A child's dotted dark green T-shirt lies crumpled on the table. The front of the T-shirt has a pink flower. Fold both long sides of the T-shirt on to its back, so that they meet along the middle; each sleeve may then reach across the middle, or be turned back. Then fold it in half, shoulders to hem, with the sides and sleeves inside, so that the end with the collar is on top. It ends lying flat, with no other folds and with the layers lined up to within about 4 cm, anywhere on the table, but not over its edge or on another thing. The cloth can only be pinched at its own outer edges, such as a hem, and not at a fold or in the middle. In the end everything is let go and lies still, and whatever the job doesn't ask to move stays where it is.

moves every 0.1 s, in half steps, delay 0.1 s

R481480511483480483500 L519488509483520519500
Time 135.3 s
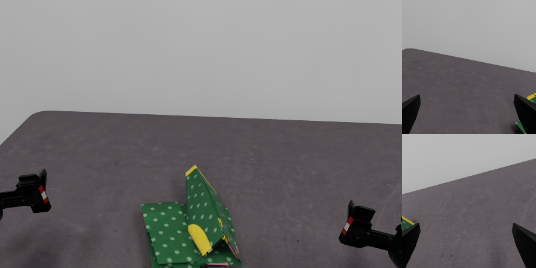C527 R567603383494509599595530503093 L423594395513506599597478489093

R464460523467458464500 L535474518467542536500
R448442528467440454485 L552466520461560545486
R444448524468434452485 L555474516461568547486
R443456520469430456478 L555478514465572545478
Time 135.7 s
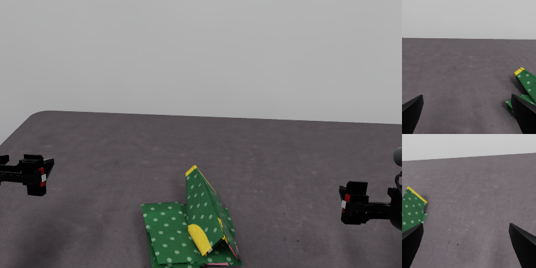C527 R562594388474532591596514523083 L428588399533531589594493468084

R443458518469426458485 L553478510467574542484
R443458516473422462479 L551478508471576538478
R445460514476420468485 L551478506472580534485
R447458510478420474493 L550478504474584528492
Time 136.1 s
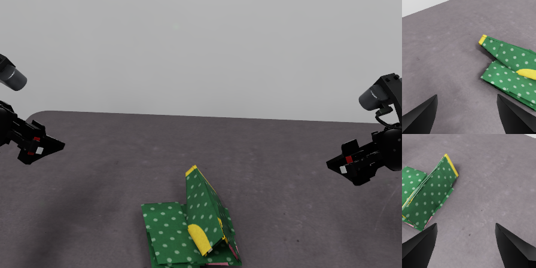C527 R552584395449558564578500562055 L437582404556559559571504429056

R446458508478420479500 L550476502474586522500
R464476497485448489500 L533488492483556511500
R481498485492476499500 L517502483490524503500
R493500486498492502500 L507500487498508500500
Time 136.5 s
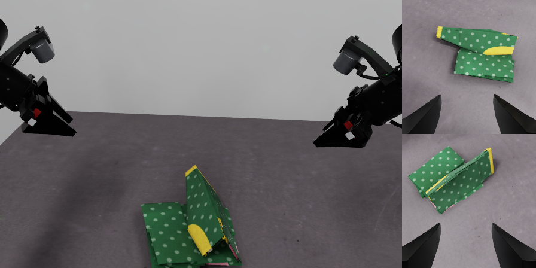C527 R545578397438571534548501587051 L444578405565572524536499407052

R494496494 L506498496
R494496494 L504500496
R494496494 L504500496
R494498496 L504500498
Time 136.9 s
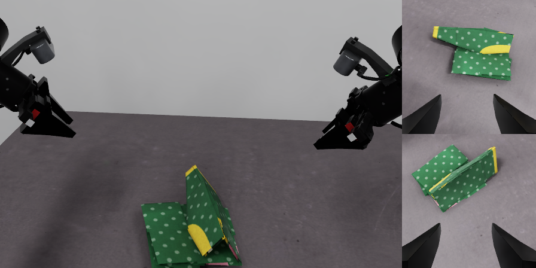C527 R545578397438571533547501588051 L444578405565572524535499406052

R496498498 L504500498
hold
hold
hold
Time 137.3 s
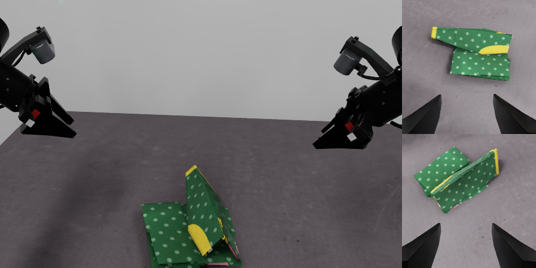C527 R545578397437570533547501588051 L444578404565572523534499406052

hold
R467522512497512488500 L460500505503498488500
R436544525494526478500 L420498508508496475500
R415556544494544468500 L406498507510496471500
R408556557496556466500 L416496502512500471500
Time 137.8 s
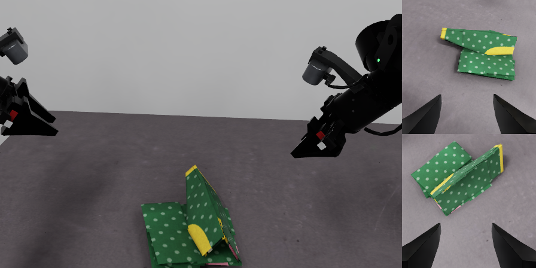C527 R532585398449578535553497585051 L432578407573563528538498407052

R400554561500562466490 L452496499511502481500
R402552561502564466490 L488496497506502494500
R402550559506564466488 L502494496
R404552557508564465492 L502498498
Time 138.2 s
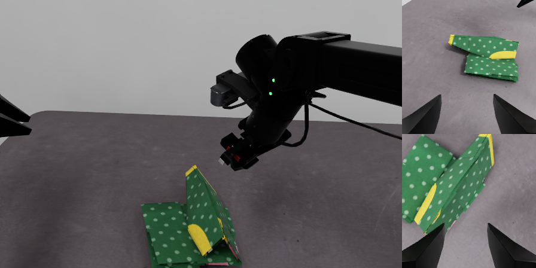C527 R510596407482588545575483564039 L426578407577556531537499407052

R410562553510562465490
R415570550514560465493
R437584543516558467495
R454592535516554467500
